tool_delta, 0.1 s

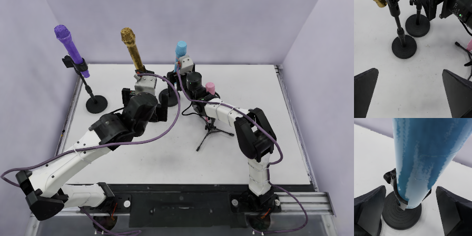R -4 765 681, -45 15 88, 89 -1 45, 73. L -97 645 440, 12 43 89, 99 -1 -13, 92. Camera 960, 0 86 51, 100 0 0

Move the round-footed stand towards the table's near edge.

R506500501500503500499 L500500500
